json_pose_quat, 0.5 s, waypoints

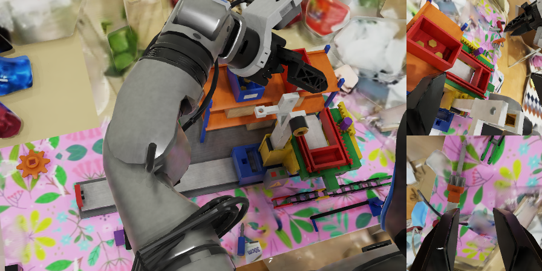R 179 -306 94, 3 9 -100, 93 36 6, 31. L 304 -74 210, -16 -79 -59, -78 -27 57, 80. Camera 20 194 715, 40 -21 -89, -28 -95 10
{"right": {"position": [0.179, -0.306, 0.094], "rotation": [0.014, -0.562, -0.826, -0.045], "gripper": 0.031}, "left": {"position": [0.304, -0.074, 0.210], "rotation": [0.435, 0.785, -0.422, 0.131], "gripper": 0.080}}

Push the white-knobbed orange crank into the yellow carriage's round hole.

{"right": {"position": [0.168, -0.315, 0.089], "rotation": [0.034, -0.614, -0.787, -0.046], "gripper": 0.032}, "left": {"position": [0.304, -0.074, 0.209], "rotation": [0.435, 0.784, -0.422, 0.132], "gripper": 0.081}}
